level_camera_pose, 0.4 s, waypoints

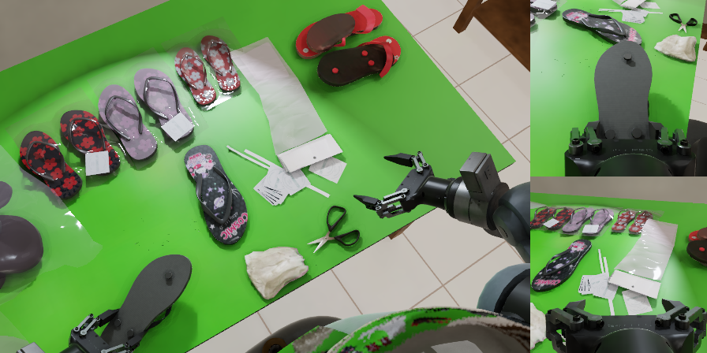R 196 817 331, -64 62 45, 63 8 77, 103. L -250 925 78, 49 70 52, 79 -9 -61, 63. Camera 958, 0 93 38, 100 0 0
R549704333436562545563508577103 L437731269549570552579491439063

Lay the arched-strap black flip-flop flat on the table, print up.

R534701327424563518547533582103 L441717274540560570569530434022
